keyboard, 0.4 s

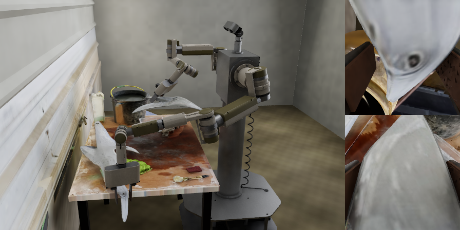R -107 579 1876, -57 75 35, 51 -1 86, 70. L -219 836 1193, -1 100 -1, 93 1 37, 54. Camera 835, 0 34 94, 100 0 0

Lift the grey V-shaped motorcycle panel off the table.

R> x41 L> a11 w10 e3 x41
